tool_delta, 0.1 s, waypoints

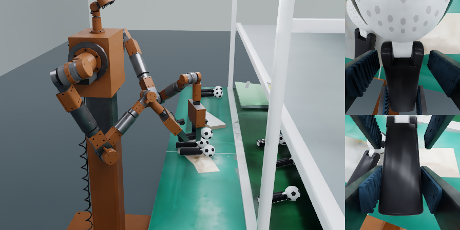R 58 765 1791, 63 77 14, 21 0 -98, 41. L 113 761 1802, 0 100 0, 21 0 -98, 62. Camera 875, 0 34 94, 100 0 0

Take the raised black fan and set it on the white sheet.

R500501500500500500459 L499499503500500500501
